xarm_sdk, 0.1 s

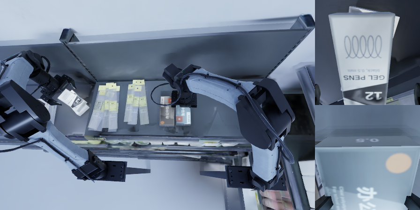R 295 -40 29, 1 1 -100, -1 -100 -1, 60. L 326 519 83, -1 -1 -100, 87 -50 -1, 98. Camera 11 -2 710, 38 11 -92, 4 -99 -10
right.set_servo_cartesian([294.6, -40.4, 29.3, -179.5, -0.7, -0.8])
right.set_gripper_position(520)
left.set_servo_cartesian([325.8, 518.7, 83.1, -179.5, 0.8, 60.2])
left.set_gripper_position(850)

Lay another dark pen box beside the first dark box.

right.set_servo_cartesian([289.7, -43.6, 18.8, -179.7, 0.2, -0.3])
right.set_gripper_position(260)
left.set_servo_cartesian([324.1, 520.2, 51.2, -180.0, 0.3, 60.1])
left.set_gripper_position(779)
